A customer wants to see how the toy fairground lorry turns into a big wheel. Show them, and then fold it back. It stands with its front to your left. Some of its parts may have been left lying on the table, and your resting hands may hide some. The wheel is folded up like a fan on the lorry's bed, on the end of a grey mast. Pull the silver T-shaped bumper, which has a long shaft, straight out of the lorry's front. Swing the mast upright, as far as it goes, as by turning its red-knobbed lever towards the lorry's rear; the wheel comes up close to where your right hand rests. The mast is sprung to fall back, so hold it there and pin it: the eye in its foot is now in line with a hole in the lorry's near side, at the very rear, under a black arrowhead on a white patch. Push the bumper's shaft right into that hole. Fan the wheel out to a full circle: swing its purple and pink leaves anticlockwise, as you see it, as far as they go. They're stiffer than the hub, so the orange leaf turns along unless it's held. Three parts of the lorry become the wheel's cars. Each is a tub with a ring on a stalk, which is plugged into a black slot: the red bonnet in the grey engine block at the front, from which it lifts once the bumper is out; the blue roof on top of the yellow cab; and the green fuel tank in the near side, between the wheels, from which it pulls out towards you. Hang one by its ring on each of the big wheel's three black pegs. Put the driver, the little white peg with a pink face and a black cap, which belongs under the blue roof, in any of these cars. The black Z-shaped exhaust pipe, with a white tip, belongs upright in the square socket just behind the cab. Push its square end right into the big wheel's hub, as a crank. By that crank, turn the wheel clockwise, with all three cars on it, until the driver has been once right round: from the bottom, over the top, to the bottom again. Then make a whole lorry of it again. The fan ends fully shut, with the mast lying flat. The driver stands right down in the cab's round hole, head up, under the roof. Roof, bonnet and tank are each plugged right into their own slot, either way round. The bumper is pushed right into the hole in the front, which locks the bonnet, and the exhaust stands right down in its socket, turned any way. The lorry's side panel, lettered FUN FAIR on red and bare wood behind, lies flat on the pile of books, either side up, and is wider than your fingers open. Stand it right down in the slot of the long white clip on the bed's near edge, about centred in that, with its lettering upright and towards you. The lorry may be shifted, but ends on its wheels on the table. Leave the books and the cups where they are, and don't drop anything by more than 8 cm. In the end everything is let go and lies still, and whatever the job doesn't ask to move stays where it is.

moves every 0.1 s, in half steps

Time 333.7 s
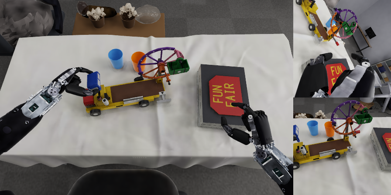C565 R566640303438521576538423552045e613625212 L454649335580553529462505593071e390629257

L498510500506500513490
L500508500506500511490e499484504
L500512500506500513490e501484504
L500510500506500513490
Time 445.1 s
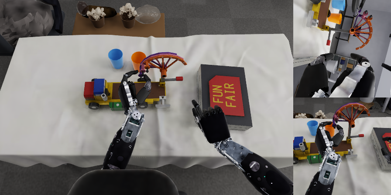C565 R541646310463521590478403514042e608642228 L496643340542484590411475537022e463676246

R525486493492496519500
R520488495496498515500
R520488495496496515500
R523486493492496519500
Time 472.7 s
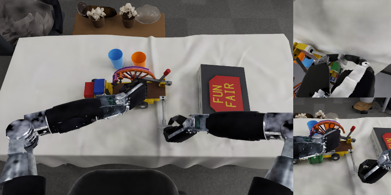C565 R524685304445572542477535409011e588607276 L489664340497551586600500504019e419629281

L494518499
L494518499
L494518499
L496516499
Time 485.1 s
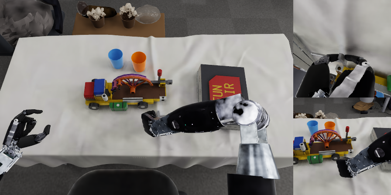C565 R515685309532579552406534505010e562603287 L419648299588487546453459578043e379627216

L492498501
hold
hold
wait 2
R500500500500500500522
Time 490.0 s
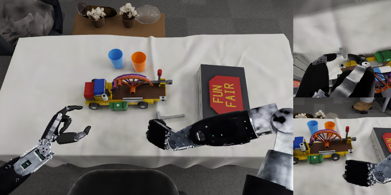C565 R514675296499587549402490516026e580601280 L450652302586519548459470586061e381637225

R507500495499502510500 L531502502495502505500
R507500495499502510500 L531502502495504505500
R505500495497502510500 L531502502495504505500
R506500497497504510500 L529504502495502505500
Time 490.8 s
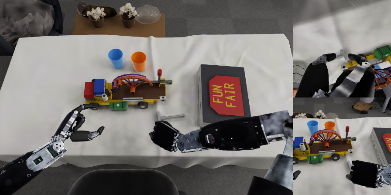C565 R516675294488587547405477519029e586603276 L461654303586529542464475590066e384643232

R507498495499502510500 L529506504495504507500
R508500497499502510500 L529504502495504505500
R508500497498504512500 L529506504495502505500
R508498497498504512500 L529506504493504505500
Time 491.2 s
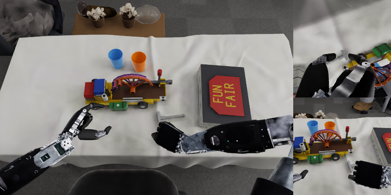C565 R517674293481587546407469520029e590604274 L467655304585534539467478592066e386646236

R506498497499502508500 L521504503495504505500
R506498497499502506500 L521504503497502504509
R506498497499502508500 L525508503495502507509
R508498499499504510500 L529508504495504507506
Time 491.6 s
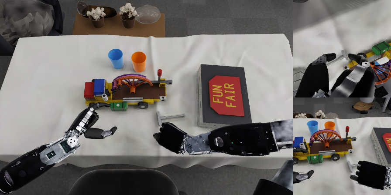C565 R518674292477586546409464521029e592605272 L472656305585539536470480593071e389649241

R508498499500504512500 L529508504495504505500
R508498497500502512500 L529508504495504505500
R508500497499502510500 L529508504495504507500
R508500497499504510500 L527506504495504507500
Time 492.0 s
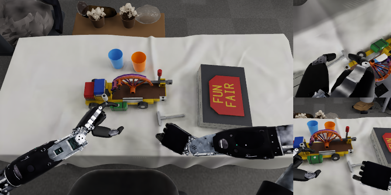C565 R519674291471584546413457523029e595606269 L478658305584544532473483595071e392651246

R506498497499502508500 L521504503497502504500e508492527
R508498499499502508506 L521508503497502504509e508490527
R508496499499504508506 L523510507495504507509
R508498497499504510500 L527510506493504507506
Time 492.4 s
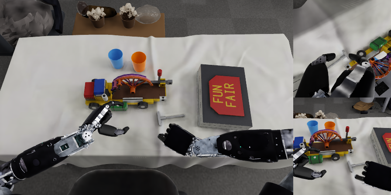C565 R520674291466582546416451524032e597606267 L482660306583549528476486596076e395650252

R508498499502504512500 L527510504495504507500
R510498499499504510500 L527512504495504507500
R510498499499502510500 L527512504495502509500e517488534
R508498497499502510500 L527510504495502507500e517484536
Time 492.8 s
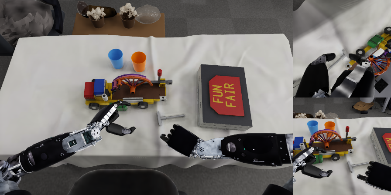C565 R522673290460579547421445526032e600607265 L488662307581554524479489597076e399650257

R508498499501504506500 L519506506497504506500
R508498499501504506500 L519510506497502506500
R508496499501504510500 L521514505495502507500
R508498499499504510500 L525516505495502507500e518486530
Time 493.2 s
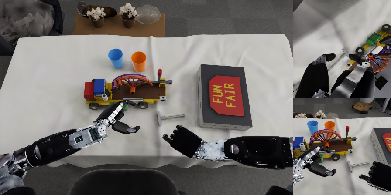C565 R523673290457576548425440527032e601608262 L492664308579558521481491598076e402649262

R510498499499504510500 L525516507495502507500e518480532
R510498499501504510500 L525512507497504508500
R510498501501504510500 L525514507497502508500
R510496501499504510500 L525516505495502507500
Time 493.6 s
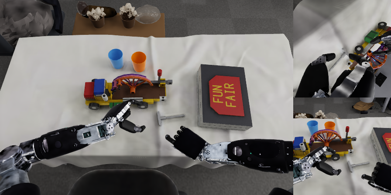C565 R525672289452572549430434528032e603609260 L497667310576563518483493598076e407647267

R508498501499502508500 L517512504495502505500e515480524
R508498501501504508505 L515514504497502506500e514472526
R510498501501504508505 L515516510499500508500
R510498501501504510505 L521518507497500508500
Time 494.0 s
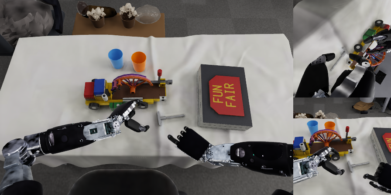C565 R526672289448569550435430529034e605609258 L500670311573567515484496599076e410644272

R510496501501504510500 L521520505495500509500
R512498500501506510500 L521520505495502507500e526476527
R510498501501506510500 L521522505495502507500e526470529
R510498501499504508500 L519518509497500510500
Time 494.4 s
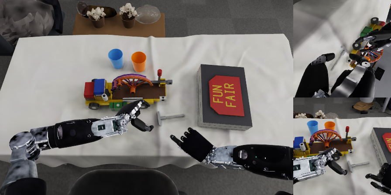C565 R527671288444565552441425530034e606610256 L505675312569571512484499599076e415641276

R508498501501504506500 L517514506497500506500
R512496502501504508500e511510480 L515514506499500504500
R514494502502506512500e513512476 L513520506497500506500e523478519
R518496502502508514500 L515524506495498509500e527474523
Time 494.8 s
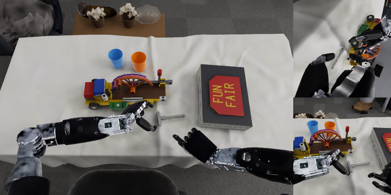C565 R529670288441560554448420531034e608611252 L508678313567574510484502599077e420640278

R516496500502508514500 L515522510499498510500
R516496500502508514500 L517524506497500508500
R522494501502510518506 L510514503
R526490500503512522506e515516462 L504504499e510476511
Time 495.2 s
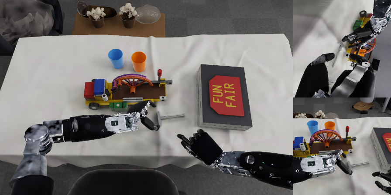C565 R533668288437550559461414532036e609612249 L511682314564577509483503599077e424639281

R526490500503512522500e517518459 Le506470511
R528492500501514520505 L497498504
R529490502501514520505
R529488504503514520500
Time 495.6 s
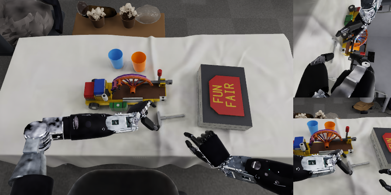C565 R537665288435538566478408532038e612616240 L511681314563577509484502599077e425635282

R522498501500510512500 Le505478507
R520498501500510512505 Le507474509
R523488505502512516505e505530447 L501498504
R527490502500514518500
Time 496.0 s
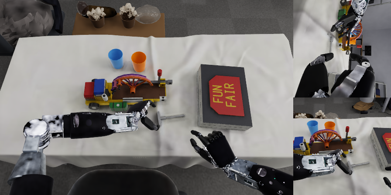C565 R542663289437531571491406532040e614622231 L510682314563577509483502599077e426633283

R522492501498512514500
R521490503498510512506
R521484505500510514506e499518462 Le507476507
R523484507500510514500e497518460 Le507474507
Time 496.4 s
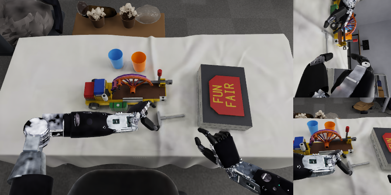C565 R546660290439525575502406533043e614625223 L510682314563577509483503599077e426631283

R523486505498510514500
R521486505498510512500
R519484508497508510500
R519482509497508510500e496514470
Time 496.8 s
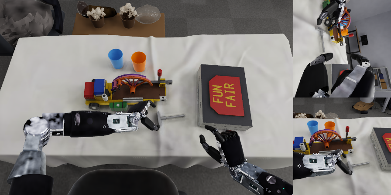C565 R550657292442521579513407534043e614626218 L510682314563577509483502599077e427630284

R519482509497506510500e494516469 Le505480505
R521484509495508511500 Le507480505
R519482509495508511500
R519482509497506508500e492514473
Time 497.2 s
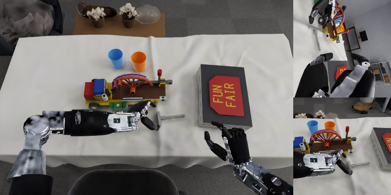C565 R554653294444519581521409536043e613627214 L510682314563577509483502599077e428628284

R513488506499502504500e490526469
R515488506497504506500
R516482512495502509500
R516480514493500509500e492516483
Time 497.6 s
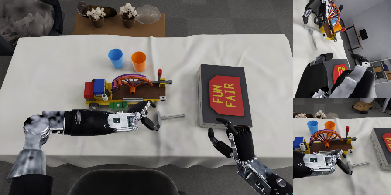C565 R557650296444519581526412539043e612630210 L510682314563577509483502599077e428628284

R518480514493500507500e489524479 Le504486503
R517482510495502509500 Le504484503
R513484510497502506500
R513486510495502505500
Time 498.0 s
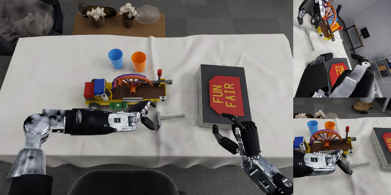C565 R561647298444519581532415542043e610632208 L510682314563577509483502599077e428626285

R511486509495500505500e495510493
R509488507e493514491
R509488507499500504500
R509490507497500504500
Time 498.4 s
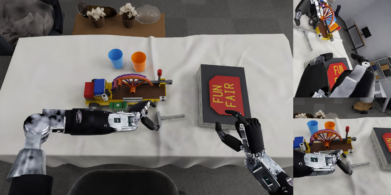C565 R562644300443520580534417545043e610633208 L510682314563577509483502599077e428626285

R507492507496498503500
R507492507496498503500
R507490507
R507492507498498502500
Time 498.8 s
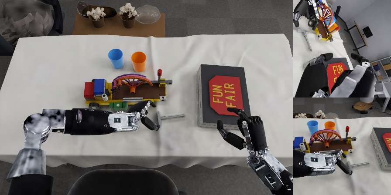C565 R563643301442521579536419547043e610632208 L510682314563577509483502599077e429626285

R505492507
R505492505498500502500 Le504488501
R507492505496500503500 Le504488501
R507494505
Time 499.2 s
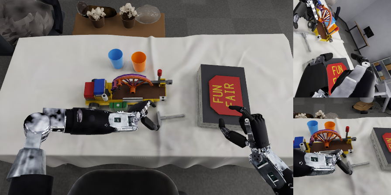C565 R564641302441521578537421549043e611632209 L510682314563577509483502599077e429625285

R505494505498498500500
R505494507496498503500
R507492507
R507492505498498502500
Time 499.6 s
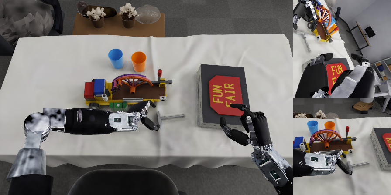C565 R565640303440522577538423551043e611631209 L510682314563577509483502599077e429625285

R505492505
R503496504
hold
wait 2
L504510497500504500500
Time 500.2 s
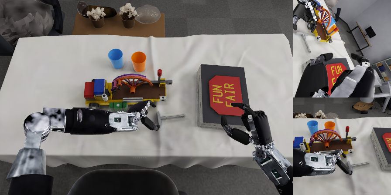C565 R566640303439522576538423552043e611631210 L511682314563577509484502599077e429625285

L507520495498510500500
L510520499498506500500
L508514503
L506512501
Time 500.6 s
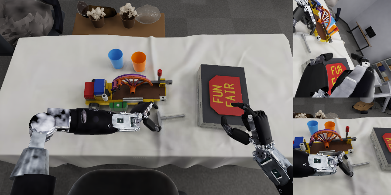C565 R566640303439522576538423552043e611631210 L513685314563577506487503599077e432626285

L506510501
L502506502500500500460
L500502500500500500460
L498502500500500500460
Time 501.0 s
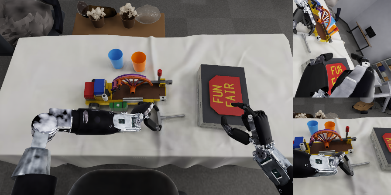C565 R566640303439522576538423552043e611631210 L513686314564577506487503599059e432626286

L498502500500500500460
L498502500500500500460
L498500500500500500460
L498488502
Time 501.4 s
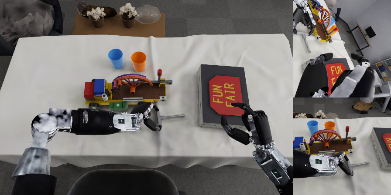C565 R566640303439522576538423552043e611631210 L513686314563577506487503599059e432626286

L500476502
L502470502
L500470500494500499490
L500470502488500498490
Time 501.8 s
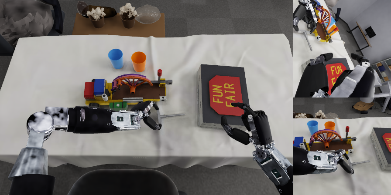C565 R566640303439522576538423552043e611631210 L513681314564577503488507599059e431623286

L501470504488500498490
L501474504477500497490
L501478504467498496490
L499480506465498495490
